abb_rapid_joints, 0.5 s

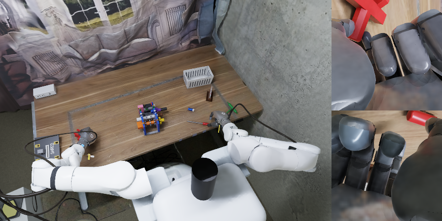R joints -107 -67 7 -141 1 -52 -17, 367 -335 47, 20 22 -95, -70 71 2, 34, tips -51 -143 232, -48 -186 232, -8 -128 156, 13 -124 144, 20 -139 139. L joints -36 69 153 -89 66 27 22, 545 421 14, 58 47 -67, 69 -71 10, 15, tips -49 159 222, -49 182 223, -16 144 139, 0 148 130, 17 150 127. Camera -195 170 1238, 52 -19 -83, -34 -94 0
T_ROB_R: MoveAbsJ [-107.4,-67.0,6.8,-140.7,1.1,-52.1,-16.7], vmax, fine, tool0;
T_ROB_R: g_MoveTo 34.3;
T_ROB_R: Set_thumb [-50.8,-143.0,232.5];
T_ROB_R: Set_index [-48.3,-186.5,231.8];
T_ROB_R: Set_middle [-8.1,-128.0,156.0];
T_ROB_R: Set_ring [12.7,-124.2,144.1];
T_ROB_R: Set_little [20.2,-139.3,139.1];
T_ROB_L: MoveAbsJ [-35.8,68.5,153.4,-88.9,65.9,26.5,21.5], vmax, fine, tool0;
T_ROB_L: g_MoveTo 14.7;
T_ROB_L: Set_thumb [-48.9,159.0,221.8];
T_ROB_L: Set_index [-49.4,182.1,222.6];
T_ROB_L: Set_middle [-16.4,143.7,138.7];
T_ROB_L: Set_ring [0.4,147.9,129.7];
T_ROB_L: Set_little [17.3,150.3,126.5];

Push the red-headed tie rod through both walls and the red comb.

T_ROB_R: MoveAbsJ [-102.2,-67.9,2.2,-138.2,2.0,-51.6,-15.6], vmax, fine, tool0;
T_ROB_R: g_MoveTo 36.4;
T_ROB_R: Set_thumb [-50.8,-143.3,232.4];
T_ROB_R: Set_index [-48.1,-186.1,231.7];
T_ROB_R: Set_middle [-8.1,-128.0,155.9];
T_ROB_L: g_MoveTo 0.0;
T_ROB_L: Set_thumb [-49.0,158.9,221.8];
T_ROB_L: Set_index [-49.3,182.0,222.6];
T_ROB_L: Set_ring [0.4,147.9,129.8];
T_ROB_L: Set_little [17.3,150.3,126.6];
